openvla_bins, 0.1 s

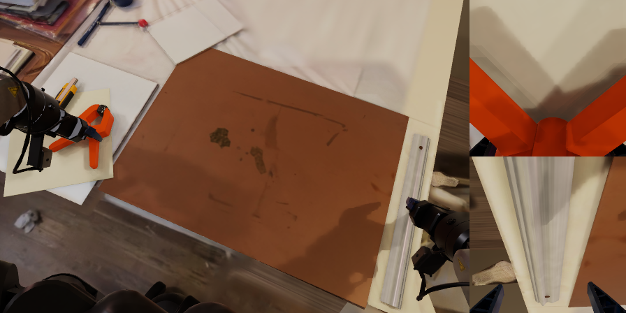R 437 112 692, 19 -15 97, -92 -37 12, 63. L -388 -58 791, 15 25 96, -93 -30 23, 71. Camera 744, 2 -40 -92

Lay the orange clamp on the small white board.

128 128 128 128 128 128 161 128 127 128 129 128 127 74
